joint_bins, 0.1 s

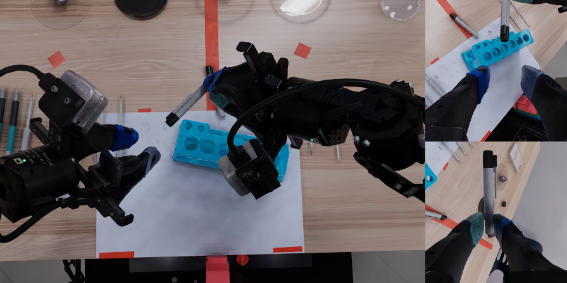R joints 34 45 -64 101 -38 26 10, 285 3 183, 35 75 -56, 43 40 81, 9. L joints 13 -39 6 117 -64 -18 59, 222 77 185, 30 -71 -64, -63 -65 43, 30. Camera 157 8 698, 13 -1 -99, -3 -100 0

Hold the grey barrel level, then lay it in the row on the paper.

125 126 127 133 127 128 120 0 128 128 128 128 128 128 128 82
